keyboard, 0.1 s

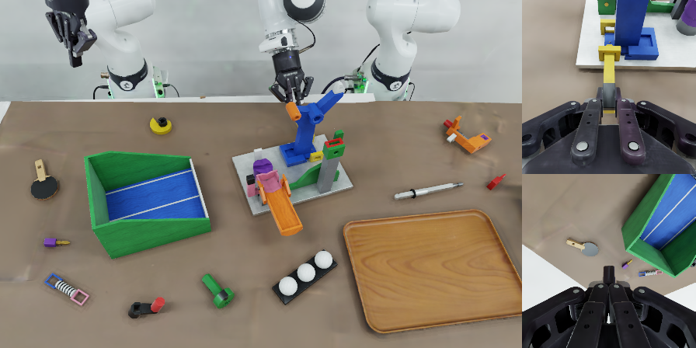R -365 557 672, -16 97 -20, 78 0 -63, 0. L 121 849 825, 24 70 -67, -94 0 -34, 16. Camera 896, 2 82 58, 100 -2 0

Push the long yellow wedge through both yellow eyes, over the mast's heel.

R> x1 L> d1 s3 x16
